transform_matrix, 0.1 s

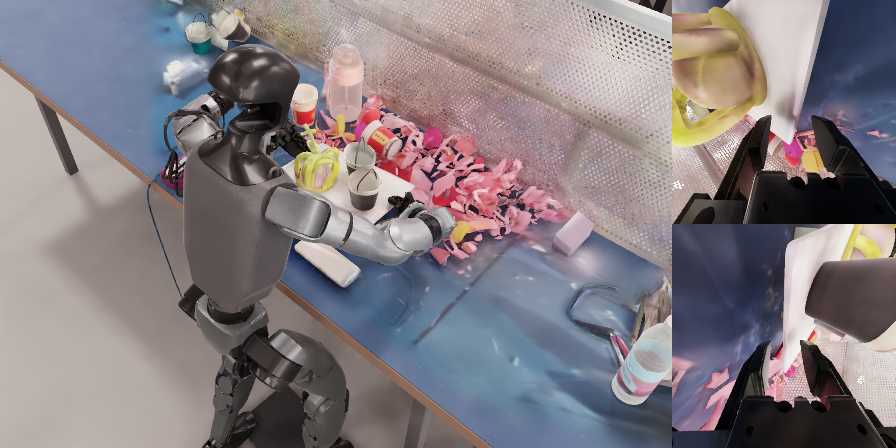R 333 -68 48, 27 84 -48, -4 51 86, 32. L 290 182 62, 35 -58 -74, 2 79 -61, 45. Camera -462 -707 1116, 46 48 -74, 72 -69 0
right matrix: -0.961 -0.045 0.273 0.333 0.214 0.506 0.836 -0.068 -0.176 0.861 -0.476 0.048; gripper: 0.032
left matrix: -0.936 0.022 0.352 0.290 -0.199 0.792 -0.578 0.182 -0.291 -0.611 -0.736 0.062; gripper: 0.045

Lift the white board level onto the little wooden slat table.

right matrix: -0.958 -0.054 0.280 0.326 0.215 0.509 0.834 -0.098 -0.188 0.859 -0.476 0.071
left matrix: -0.928 0.031 0.370 0.280 -0.208 0.781 -0.588 0.204 -0.308 -0.623 -0.719 0.096
